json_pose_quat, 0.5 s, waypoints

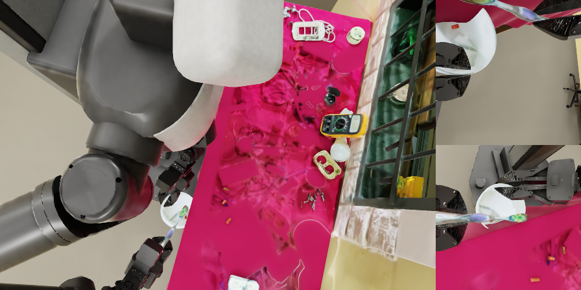R 27 -368 30, 13 43 -89, 96 -27 1, 12. L -25 -264 -56, -25 -72 -65, -94 34 -1, 5. Camera 148 -200 967, -5 17 -98, 96 26 0
{"right": {"position": [0.027, -0.368, 0.030], "rotation": [0.136, -0.774, -0.589, -0.185], "gripper": 0.012}, "left": {"position": [-0.025, -0.264, -0.056], "rotation": [0.343, 0.521, -0.742, 0.244], "gripper": 0.005}}

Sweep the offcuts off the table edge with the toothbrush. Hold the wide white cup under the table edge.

{"right": {"position": [0.142, -0.369, 0.038], "rotation": [0.142, -0.749, -0.623, -0.176], "gripper": 0.000}, "left": {"position": [-0.025, -0.238, -0.056], "rotation": [0.344, 0.522, -0.741, 0.244], "gripper": 0.000}}
